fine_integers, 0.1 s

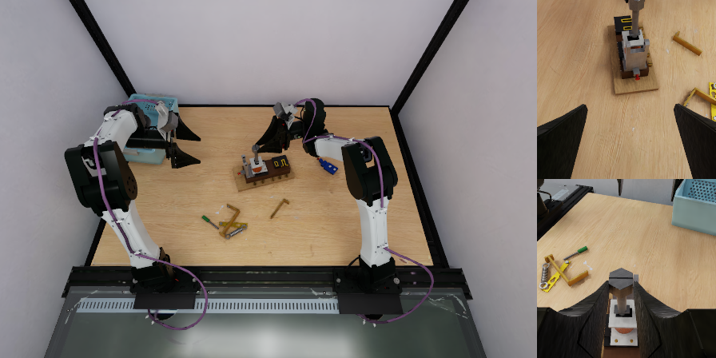R 392 24 183, -30 95 1, 95 30 -3, 24. L 374 226 193, 13 -96 -24, -99 -14 2, 89. Camera -119 -3 849, 50 0 -86, 0 -100 0
39241,2408,18294,-9920,-13188,-9625,2406,37405,22551,19344,15112,-12900,11563,8920

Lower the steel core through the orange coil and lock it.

39205,2349,17975,-9800,-13253,-9519,1014,37392,22544,19354,15102,-12905,11577,8920
